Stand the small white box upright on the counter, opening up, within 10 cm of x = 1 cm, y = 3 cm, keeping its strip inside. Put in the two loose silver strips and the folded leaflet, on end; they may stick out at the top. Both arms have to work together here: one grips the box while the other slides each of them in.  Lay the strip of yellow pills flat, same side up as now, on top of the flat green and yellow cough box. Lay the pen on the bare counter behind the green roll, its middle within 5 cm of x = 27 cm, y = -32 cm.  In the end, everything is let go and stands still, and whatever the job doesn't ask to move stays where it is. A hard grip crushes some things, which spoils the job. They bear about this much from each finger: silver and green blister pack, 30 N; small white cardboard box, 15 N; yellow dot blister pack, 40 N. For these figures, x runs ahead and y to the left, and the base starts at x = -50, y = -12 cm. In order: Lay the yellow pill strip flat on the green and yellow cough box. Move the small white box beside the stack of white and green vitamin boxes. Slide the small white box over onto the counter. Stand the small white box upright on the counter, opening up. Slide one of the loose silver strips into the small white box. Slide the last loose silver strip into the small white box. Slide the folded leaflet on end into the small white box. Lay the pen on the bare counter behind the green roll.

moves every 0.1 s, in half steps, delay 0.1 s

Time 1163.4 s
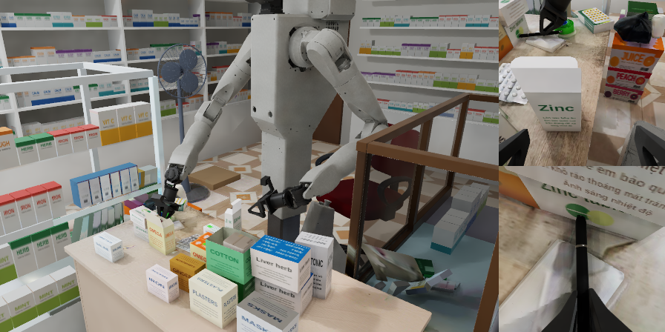C520 R406699612480580443406500534010e453607734 L503670598420542543547500588085e627610638 E500566

R505462518500500500505 L493478500501500506500
R511426534 L493478500502500508500
R509438527 L492478502502502508500
R492480526 L493480500501502506500
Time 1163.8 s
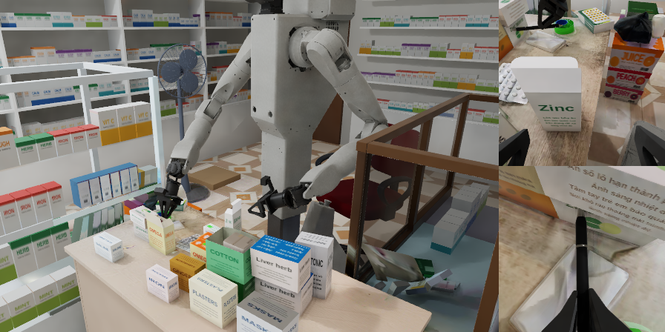C520 R409690612481579442405501532010e452606738 L503670598420542543547500588085e627610638 E500566

R494508520 L493478500501500506500
R508506503 L494478501500500507500
R510502499 L493478500500500507500
R507500500 L493480500501502506500
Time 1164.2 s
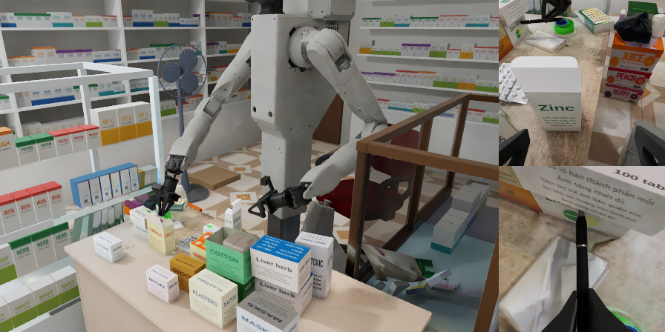C520 R406690616479579443406499534010e451605741 L503670598420542543547500588085e627610638 E500566

R506500502 L493478500501502506500
R503500502 L492478502500500507500
R505500503 L493480503500500507500
R503500502 L492478502502500508500
R503502502 L493478500501500506500
L493478500501502506500
R503500502 L493478500500502507500
R503500502 L493478500500500507500
L493480503503500507500
R503500502 L492480502503500507500
R495500530500508500500 L493478500500502507500
R482500560500516500500 L493478500500502507500
R484502571501516498500 L493478500501500506500
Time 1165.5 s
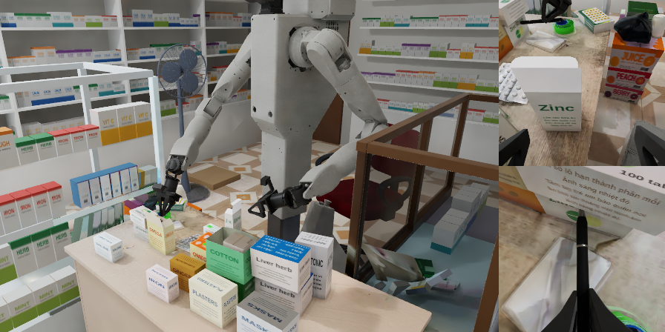C520 R407689617478579443407501537010e452605744 L503670598420543543547500588085e627610638 E500566

R467504579503518499500 L493480500501500506500
R459502576502520501500 L494480501500500507500
R470498552500514500500 L493478500500502507500
R460500531500514500500 L492478502500502507500
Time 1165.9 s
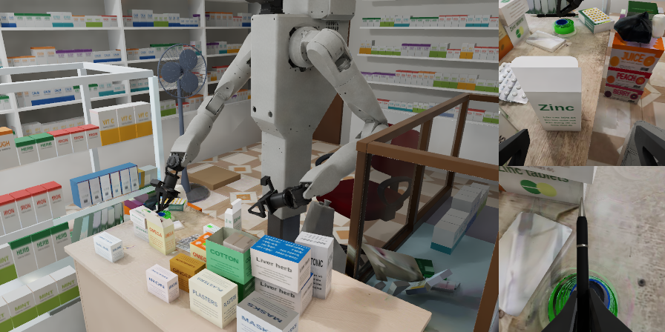C520 R400690630471580447412500547010e454604751 L504670598420543543547500588085e627610638 E500566

R439500517500520500500 L493478500500500507500
R452496504500514500500 L492478502503500507500
R453502488499510502500 L493478500503500507500
R447506479499512502500 L493480500500502507500
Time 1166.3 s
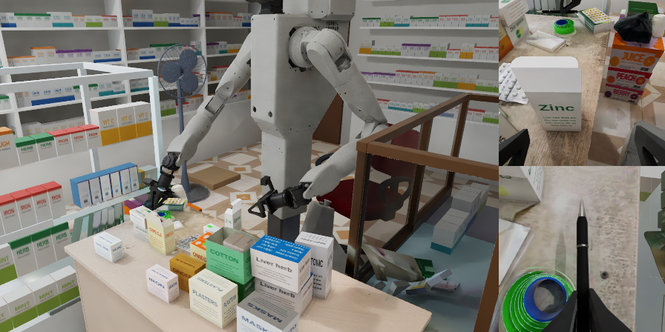C520 R391692635466580451417499556010e454604749 L504670598420543543547500588085e627610638 E500566

R445510474498512499500 L493478500500502507500
R459510475497508501500 L493478500501500506500
R466510482 L493478500501500506500
R475512486497504501500 L494480501500500507500
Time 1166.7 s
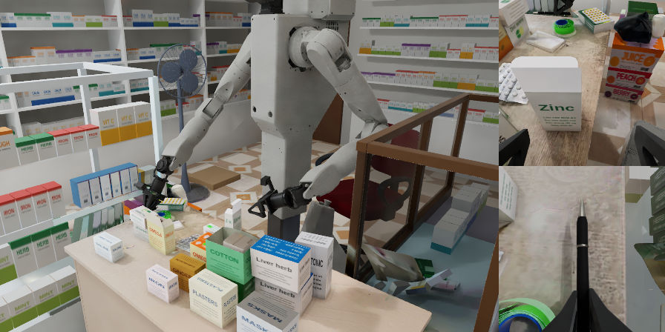C520 R384695632463580453421500561010e453606743 L504670598420543543547500588085e627610638 E500566

R479512491 L493478500500500507500
R487506491 L493478500501502506500
R491504492 L493478500501502506500
R492506495 L493478500500500507500
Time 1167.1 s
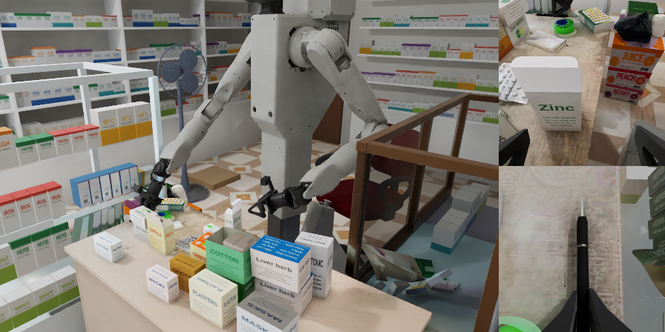C520 R380698631463580453422500562010e453607739 L504670598420543543547500588085e627610638 E500566

R493510496 L493480503502500508500
R496512495 L493478503502502508500
R496508495 L493478500501502506500
R497500493 L493478500501500506500
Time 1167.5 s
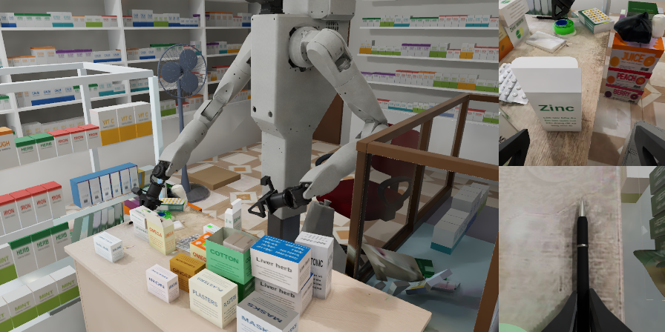C520 R380701631463580453422500563010e453607737 L503670598420542543547500588085e627610638 E500566

R496496495 L493478500500500507500
R498494496 L493480500500500507500
R498494496 L493480500501502506500
R497496498 L493478500501502506500
R498496499 L493478500500500507500
R498494496 L493478503502500508500
R498494496 L493478503503500507500
R498496499 L493478500501502506500
R498496499 L493478500500502507500
R497496498 L493480500500500507500
R497496498 L494480501501500506500
R499496497 L493478500501500506500
R499496497502500501514 L493478500500502507500
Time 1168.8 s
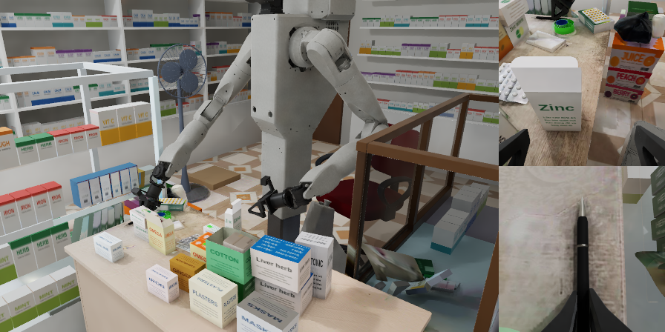C520 R380701630463580453422500563010e453607737 L504670598420543543547500588085e627610638 E500566

R498494496500500500511 L493478500500502507500
R498494499500500500507 L493478500501500506500
R497494498 L492478502503500507500
R497496498 L492478502502500508500
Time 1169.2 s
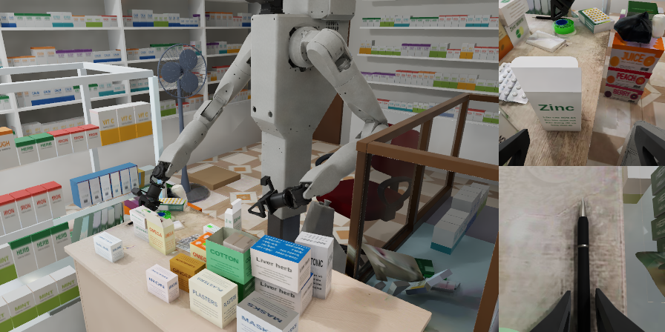C520 R380701630462580453422500563020e453607737 L503670598420543543547500588085e627610638 E500566

R497496498 L493480500500500507500
R503450502 L493478500500502507500
R513406506499502502500 L493478500500502507500
R533382515492502504500 L493478500500500507500
R542396542493504507500 L493478500501500506500
R567420558496502507500 L493478500501502506500
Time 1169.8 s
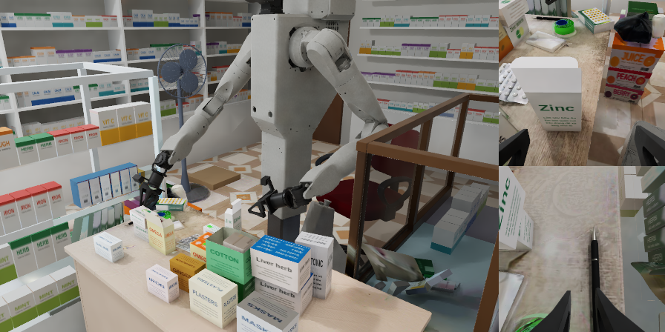C520 R383682628459576450423501563020e454605746 L504670598420542543547500588085e627610638 E500566

R586434562497502505500 L493480500500502507500
R558462538 L493478500500500507500
R525486516 L493478503503500507500
R496498502 L493478503503500507500
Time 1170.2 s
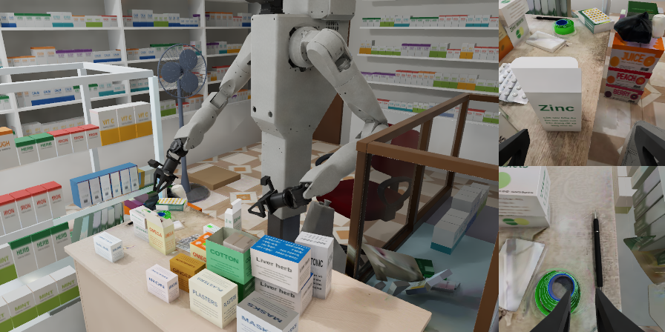C520 R396673639457575450423499564020e458601763 L503670598420542543547500588085e627610638 E500566

R494494498 L493480500500500507500
R494492498 L493480500500502507500
R494492498 L494480501501502506500
R494492498 L493478500501500506500
R494492498 L493478500500500507500
R494492498 L493478500500500507500
R496494499 L493480500501502506500
R498496499 L493480500501502506500
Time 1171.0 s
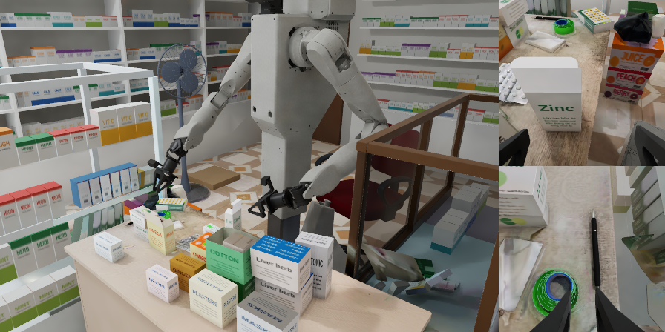C520 R395672639456575450424499565020e458601763 L503670598420543543547500588085e627610638 E500566

L493478500500500507500
L492478502502500508500
L493478503503502507500
L493478500501502506500
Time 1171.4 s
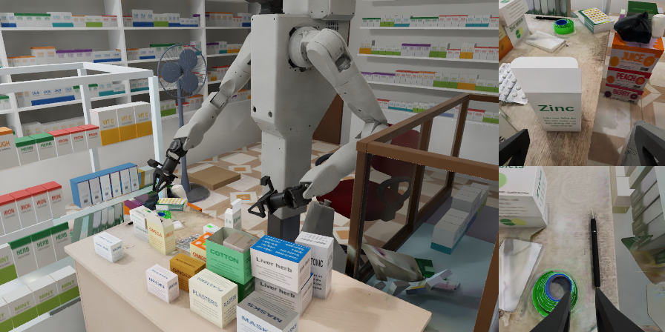C520 R395672639456575450424499565020e458601763 L503670598420543543547500588085e627610638 E500566

L493478500500500507500
L493480500500500507500
L494478501500500507500
L493478500500502507500
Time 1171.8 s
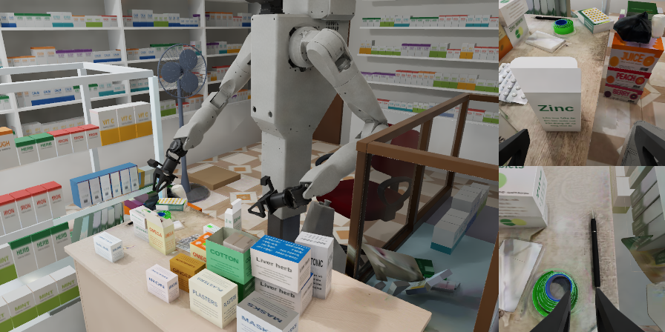C520 R395672639456575450424499565020e458601763 L503670598420543543547500588085e627610638 E500566

L493478500501500506500
L493478500501500506500
L492478502502500508500
L493480500502502508500
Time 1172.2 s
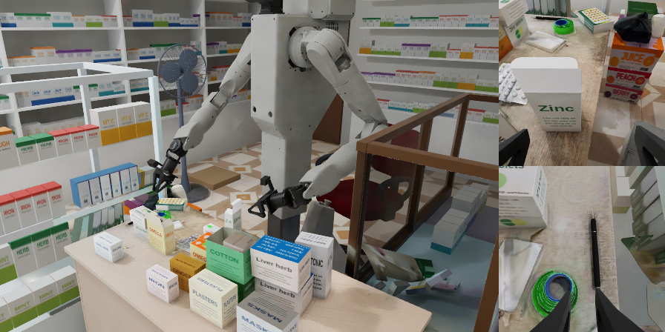C520 R395672639456575450424499565020e458601763 L503670598420543543547500588085e627610638 E500566

done
